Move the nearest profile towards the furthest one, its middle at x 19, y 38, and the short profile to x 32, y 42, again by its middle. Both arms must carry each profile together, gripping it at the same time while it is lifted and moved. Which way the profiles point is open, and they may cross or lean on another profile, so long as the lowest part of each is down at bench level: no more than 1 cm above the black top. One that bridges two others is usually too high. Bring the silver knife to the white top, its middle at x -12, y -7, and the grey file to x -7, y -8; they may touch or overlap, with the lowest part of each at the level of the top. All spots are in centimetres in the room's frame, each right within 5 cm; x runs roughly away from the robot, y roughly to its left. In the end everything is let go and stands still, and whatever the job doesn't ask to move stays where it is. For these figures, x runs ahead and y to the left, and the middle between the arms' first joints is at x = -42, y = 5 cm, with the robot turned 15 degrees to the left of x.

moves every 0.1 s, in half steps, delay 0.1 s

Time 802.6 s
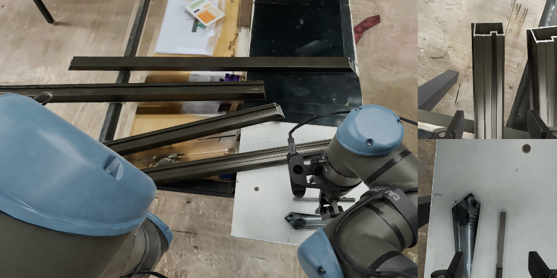C562 R550671302500600500498500600069 L381673312500600500486500599069

R471506639500488500500
R475508622500490500500
R478510605500490500500
R485506573500492500500
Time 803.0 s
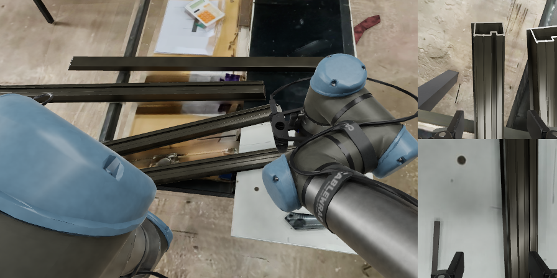C562 R545673328500600500490500599069 L381673312500600500486500599069

R489504552500492500500
R495500522
R498500510
hold
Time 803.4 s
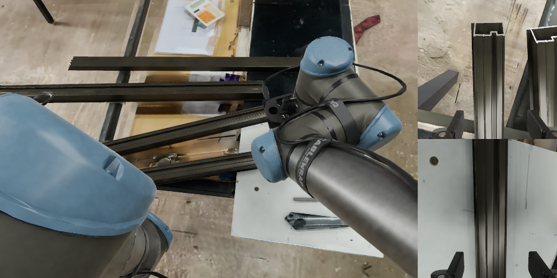C562 R543673334500600500486500599069 L381673312500600500486500599069

hold
R501514497 L500516496
R500530496 L501532493
R501552493 L503554492
R499560494 L502562495
